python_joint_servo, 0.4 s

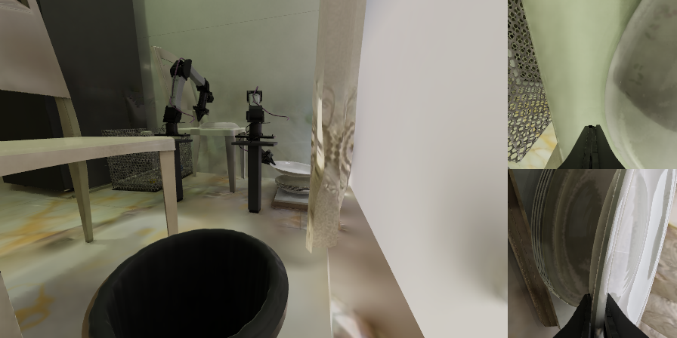R joints 19 154 65 -22 48 28, 277 -284 190, 0 -78 -63, 1 -63 78, 7. L joints 0 111 90 -72 -15 -7, 353 294 474, -5 26 -97, 11 -96 -26, 0. Camera -973 -550 456, 93 30 -23, 30 -95 0
right.servo_j([0.328, 2.693, 1.132, -0.391, 0.831, 0.490])
right.gripper.move(0.007)
left.servo_j([-0.003, 1.931, 1.570, -1.256, -0.257, -0.124])
left.gripper.move(0.000)

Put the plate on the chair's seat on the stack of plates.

right.servo_j([0.228, 2.832, 1.119, -0.091, 0.873, 0.303])
right.gripper.move(0.000)
left.servo_j([0.040, 1.957, 1.436, -1.084, -0.259, -0.085])
